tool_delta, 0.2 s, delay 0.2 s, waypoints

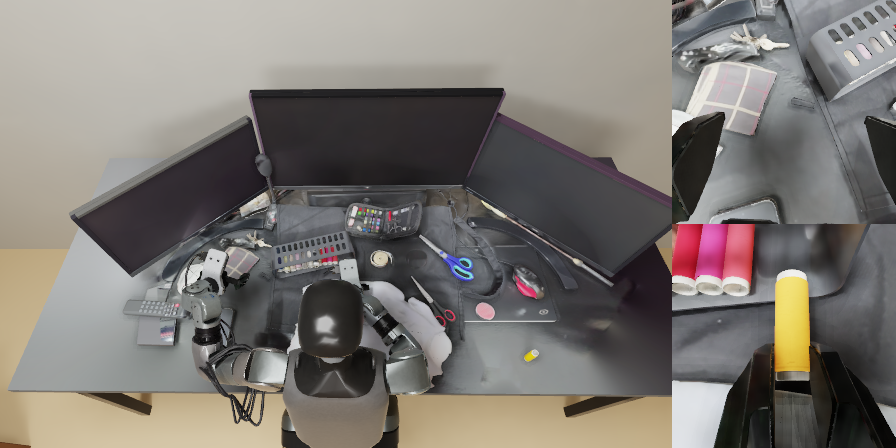R 23 1093 539, -9 59 80, 99 -1 12, 15. L -291 959 485, 29 63 72, 94 -4 -34, 82. Camera 1130, -1 83 55, 100 1 0

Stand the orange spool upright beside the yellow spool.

R511498468501501501485 L500500500500500500501
